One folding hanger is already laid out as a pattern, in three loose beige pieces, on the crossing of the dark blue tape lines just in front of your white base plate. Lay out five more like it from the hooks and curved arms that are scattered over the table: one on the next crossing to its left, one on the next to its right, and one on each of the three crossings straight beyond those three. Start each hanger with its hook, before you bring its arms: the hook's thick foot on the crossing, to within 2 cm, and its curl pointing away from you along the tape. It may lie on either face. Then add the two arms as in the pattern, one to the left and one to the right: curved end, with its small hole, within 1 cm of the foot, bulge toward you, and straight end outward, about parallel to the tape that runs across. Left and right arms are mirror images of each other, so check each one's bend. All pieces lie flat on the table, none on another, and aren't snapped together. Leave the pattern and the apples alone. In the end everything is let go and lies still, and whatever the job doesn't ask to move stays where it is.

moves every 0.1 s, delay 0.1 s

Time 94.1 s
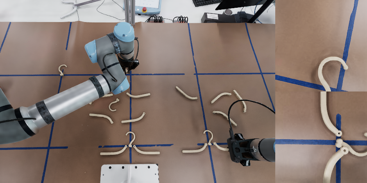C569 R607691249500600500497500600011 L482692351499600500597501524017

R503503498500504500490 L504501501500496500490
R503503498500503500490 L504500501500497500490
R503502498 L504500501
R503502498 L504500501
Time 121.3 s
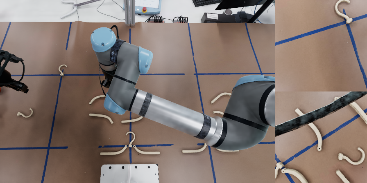C569 R468672326500600500447500415039 L361672314500600500596500473039

R503518490500527500500 L486515484500521500500
R503518490500527500500 L486516484500521500500
R504518491500527500500 L486516484500521500500
R504518491500527500500 L486515484500521500500
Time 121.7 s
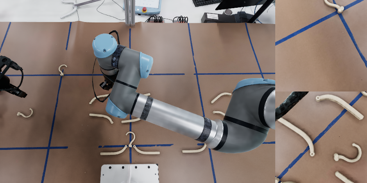C569 R468677323500600500428500431039 L358676310500600500589500454039

R504519491500528500500 L485515484500520500500
R504519491500528500500 L485515484500520501500
R504519491500528500500 L485515484500520501500
R504519491500528500500 L486515484500521501500
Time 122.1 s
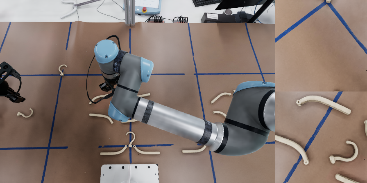C569 R469681321500600500414500449039 L355680306500600500580500440039

R504518491500528499500 L486515484500521500500
R504518491500528499500 L486516484500521500500
R504517491500528499500 L486516484500521500500
R504515492500527500500 L486516485500521500500
